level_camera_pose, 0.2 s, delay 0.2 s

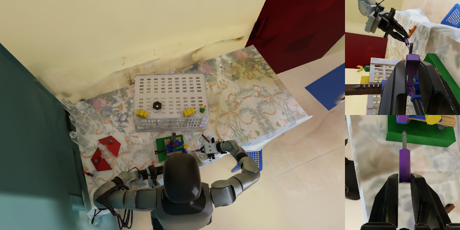R 171 1093 306, -71 70 7, -12 -21 97, 11. L -23 1033 193, 92 24 30, -15 95 -29, 13. Camera 1163, 0 90 43, 100 0 0
R543773326429570507488479597011 L494758298592524530485595471013

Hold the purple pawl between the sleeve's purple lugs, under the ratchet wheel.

R542772327427568507486475596000 L501760299593517533492596473000
